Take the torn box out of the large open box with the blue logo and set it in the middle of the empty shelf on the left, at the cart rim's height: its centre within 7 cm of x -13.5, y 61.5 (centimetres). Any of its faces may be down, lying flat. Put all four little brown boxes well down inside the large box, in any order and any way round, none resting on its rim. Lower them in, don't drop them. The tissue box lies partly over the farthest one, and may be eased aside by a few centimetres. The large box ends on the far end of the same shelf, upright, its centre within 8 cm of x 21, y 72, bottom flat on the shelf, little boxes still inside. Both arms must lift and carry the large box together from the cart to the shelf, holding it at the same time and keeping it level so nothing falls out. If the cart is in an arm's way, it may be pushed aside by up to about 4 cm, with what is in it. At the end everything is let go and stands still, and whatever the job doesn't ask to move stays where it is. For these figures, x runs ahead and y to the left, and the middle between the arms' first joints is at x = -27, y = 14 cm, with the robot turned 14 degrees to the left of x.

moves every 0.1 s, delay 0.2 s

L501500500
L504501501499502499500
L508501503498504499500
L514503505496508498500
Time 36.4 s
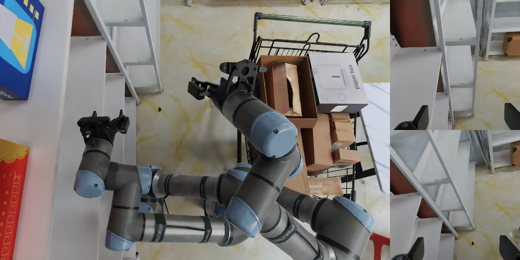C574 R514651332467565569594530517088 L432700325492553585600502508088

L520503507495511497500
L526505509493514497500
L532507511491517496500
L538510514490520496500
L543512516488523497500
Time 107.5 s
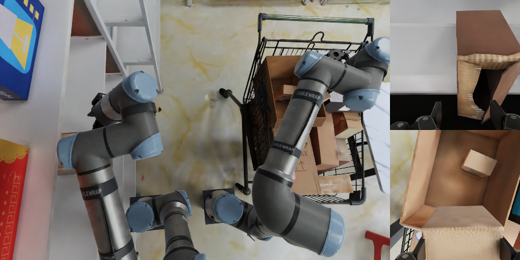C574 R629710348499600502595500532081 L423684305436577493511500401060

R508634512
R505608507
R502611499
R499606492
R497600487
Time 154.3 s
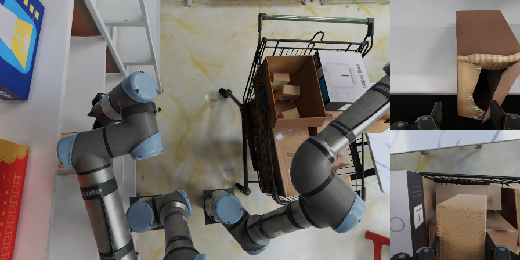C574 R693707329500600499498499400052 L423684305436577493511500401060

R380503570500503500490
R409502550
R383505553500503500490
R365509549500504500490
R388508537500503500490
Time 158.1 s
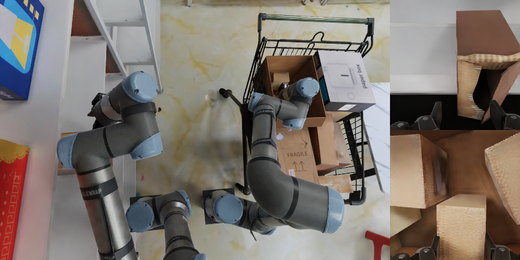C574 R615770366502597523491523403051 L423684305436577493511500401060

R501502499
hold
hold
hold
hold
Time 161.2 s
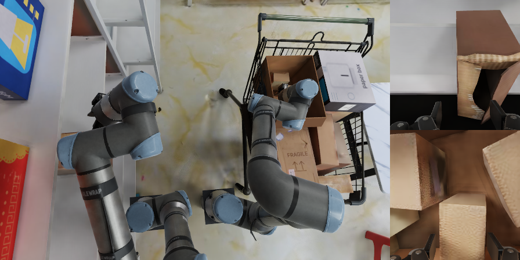C574 R615771366502597523491523403063 L423684305436577493511500401060

R500497500
hold
hold
hold
hold
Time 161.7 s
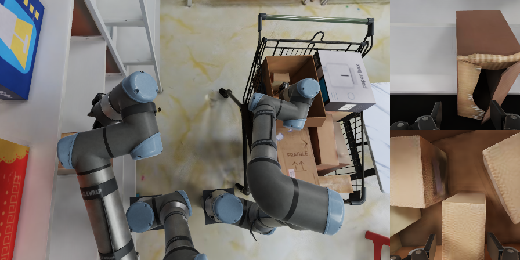C574 R615769366502597523491523403063 L423684305436577493511500401060

hold
R502494499
R509475493
R517446483
R526413469
R530384451
R524403457
R522390442
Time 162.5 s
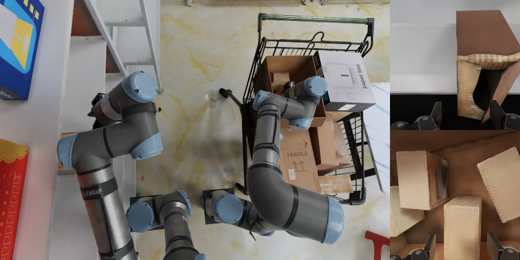C574 R618758363502597523491523403063 L423684305436577493511500401060

R516385430
R511408442
R506406434
R502416435
R499430443
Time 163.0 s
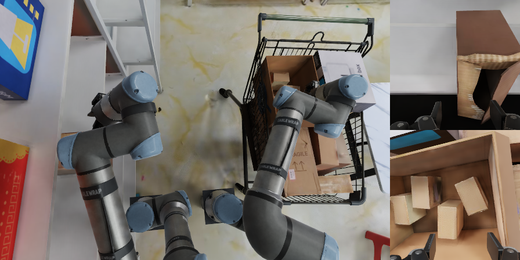C574 R625725346502597523491523403063 L423684305436577493511500401060

R498450457
R498469473
R499484485
R499492493
R500496496
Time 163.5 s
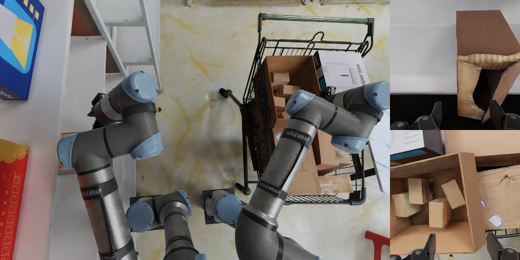C574 R625707331502597523491523403063 L423684305436577493511500401060

R500498498
hold
hold
hold
hold
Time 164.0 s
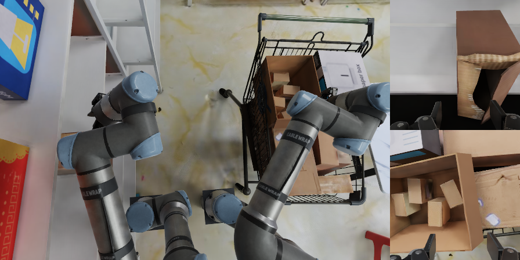C574 R625705330502597523491523403063 L423684305436577493511500401060

hold
R500502500499498499500
R500504500499495498500
R500507500498491496500
R500510500497487494500
R501513500496483492500
R501515500494480491500
R501517500493476490500
R501519499492473488500
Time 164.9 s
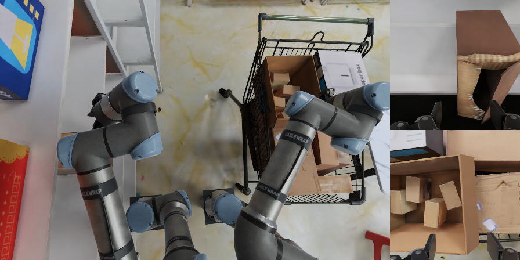C574 R625707330504598521502521402063 L423684305436577493511500401060

R501521499491469487500
R502522499490466486500
R502523499489463486500
R502524499487461485500
R503524499486459485500
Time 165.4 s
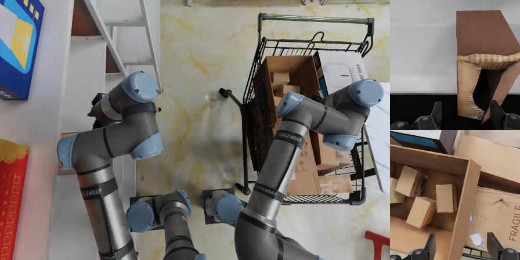C574 R626713329511598515532511406063 L423684305436577493511500401060

R503524499484457484500
R503524499483455484500
R503524499481453484500
R503523499480451484500
R503522500479450484500
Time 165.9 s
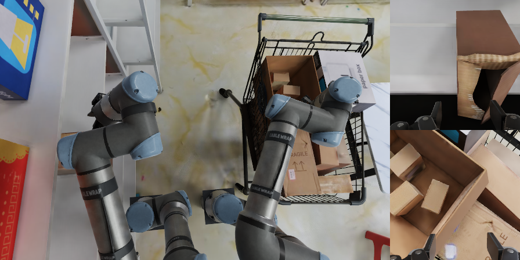C574 R627720329522597507569490428063 L423684305436577493511500401060

R504521500477450484500
R504520500476450484500
R504519501475450484500
R503517501473450484500
R503516502472451484500
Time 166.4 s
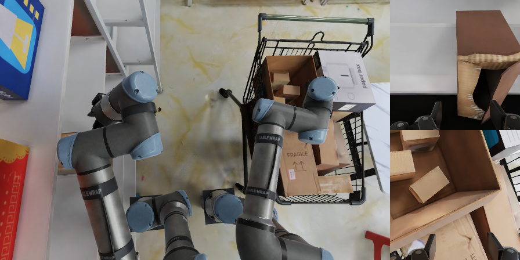C574 R628726329537593501591465476063 L423684305436577493511500401060

R503514502471452484500
R502512503471453485500
R502511503470454485500
R501509504470455485500
R501508504469457485500
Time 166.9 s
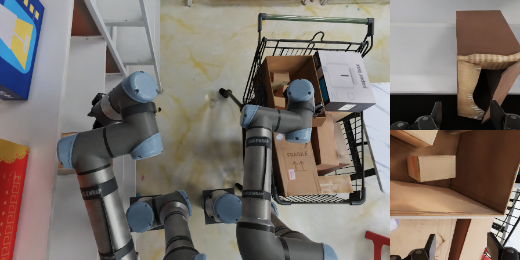C574 R629731329552585498580452534063 L423684305436577493511500401060

R501506505470459486500
R500505505470462486500
R500504505471464486500
R499503505471466487500
R499502505473469487500
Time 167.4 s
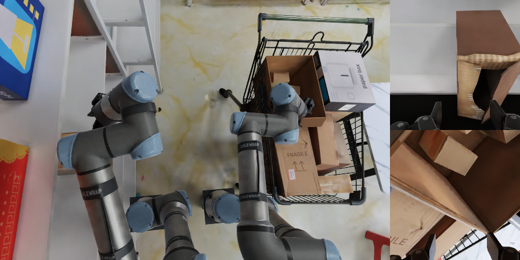C574 R629733331565576499548460578063 L423684305436577493511500401060

R499501505474472488500
R498501505476474489500
R498501505478477490500
R498500505480480491500
R498500504483483492500
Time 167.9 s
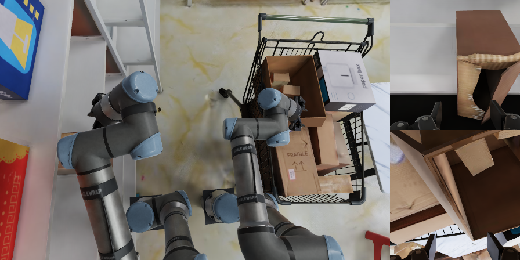C574 R629734332575566501515481597063 L423684305436577493511500401060

R498500503486486493500
R498500503489489494500
R499500502492492496500
R499500501495495497500
R499500501497497499500
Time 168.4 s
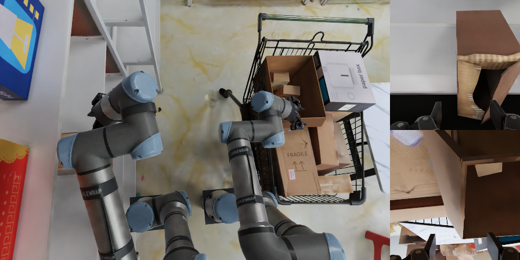C574 R629734333580561504497498600063 L423684305436577493511500401060

hold
hold
hold
hold
L502501504
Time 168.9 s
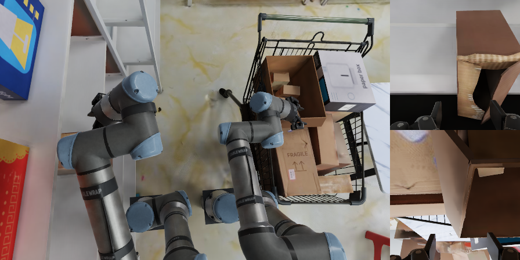C574 R629734333580559504494501600063 L423684305436577493511500401060

L507505516503500497500
L517510535506501493500
L530515559510502487500
L546522583513503481500
L565528606515503475500
L555523588512503479500
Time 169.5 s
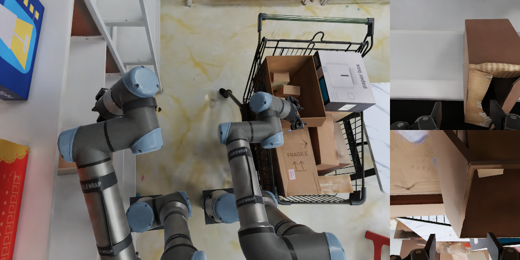C574 R628734333580560505493501600063 L427686312441580496511503401060

L571527601513503475500
L590531613513503471500
L576525592511503476500
L598530606511503471500
L576522578508502478500
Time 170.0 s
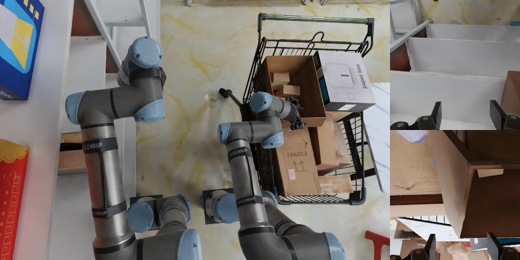C574 R628734333580560505494501600063 L446694342462592510510515402060

L601528593508503472500
L579521570506502478500
L608527585506503471500
L585521564504503478500
L615526577504504471500
